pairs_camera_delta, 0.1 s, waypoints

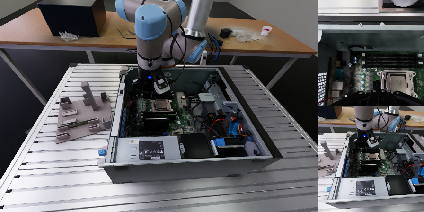R -44 -52 584, -8 51 86, 100 0 9, 0. Camera 506, 7 -66 -75

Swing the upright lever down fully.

position x=-11 y=-13 z=+1 rotation rx=+4.3 ry=+0.0 rz=+0.4
